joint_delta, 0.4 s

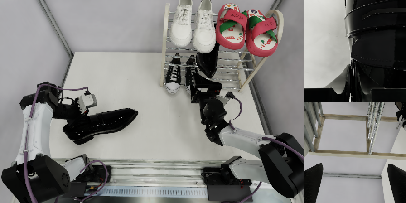R joints 30 74 22 54 31 87, 359 -164 232, 100 -2 2, 2 -4 -100, 85. L joints 20 66 57 -74 35 81, 201 311 160, 29 -52 -80, -88 -47 -2, 4. Camera -119 15 861, 51 1 -86, 2 -100 -1

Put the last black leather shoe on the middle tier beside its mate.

R500527513456259489499 L500500500500500500496
